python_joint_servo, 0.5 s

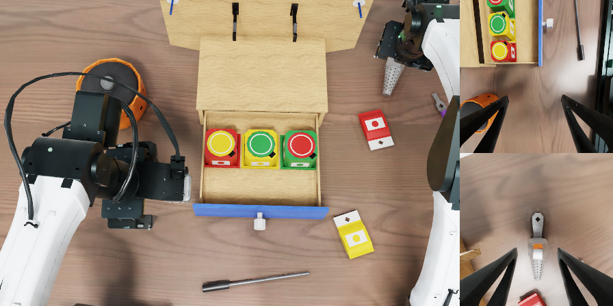R joints -2 136 112 -44 6 15, 546 -293 60, 36 -12 -93, -33 -95 0, 59. L joints -8 72 57 -64 17 84, 227 173 168, 14 -31 -94, -99 1 -15, 82. Camera 11 34 915, 35 2 -94, 1 -100 -2
right.servo_j([-0.029, 2.376, 1.956, -0.776, 0.102, 0.264])
right.gripper.move(0.059)
left.servo_j([-0.143, 1.265, 0.991, -1.119, 0.295, 1.467])
left.gripper.move(0.082)

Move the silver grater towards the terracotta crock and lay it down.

right.servo_j([-0.030, 2.376, 1.937, -0.772, 0.108, 0.272])
right.gripper.move(0.058)
